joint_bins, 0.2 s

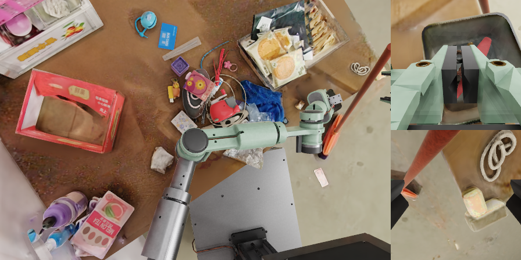R joints 117 -50 -86 -118 53 120 -52, 396 -453 79, 27 -1 -96, 96 -2 27, 75. L joints 18 107 -7 -64 -55 45 -21, 382 -263 42, 12 -62 -78, -98 -19 0, 4. Camera 352 299 960, 1 -10 -100, -17 -98 9

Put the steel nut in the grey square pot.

128 128 128 128 128 128 128 255 125 126 136 126 127 122 121 50
